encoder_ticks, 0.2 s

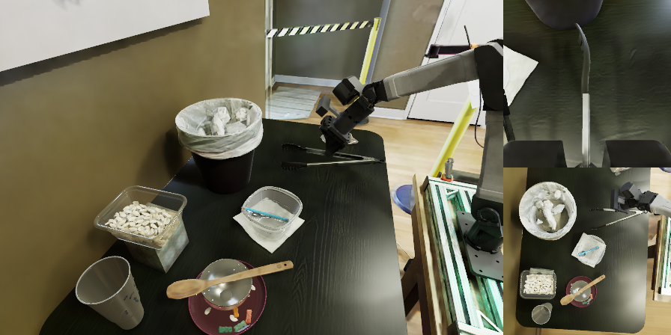R joints -29 108 77 -28 -19 -28, 397 -179 152, 59 5 -81, 8 -100 -1, 5. Camera 346 560 637, 33 -72 -61, -92 -39 -4
1716,3274,2927,1726,1829,1730,5

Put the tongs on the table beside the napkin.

1676,3277,2889,1807,1846,1750,0
